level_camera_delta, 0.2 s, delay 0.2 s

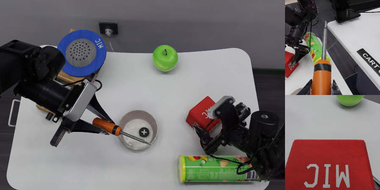R 197 816 322, -56 52 64, 75 1 66, 87. L -64 622 227, 86 34 -39, -43 6 -90, 20. Camera 865, 2 90 43, 100 -2 0

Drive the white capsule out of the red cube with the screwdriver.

R495511507500501500501 L500500500500500500480
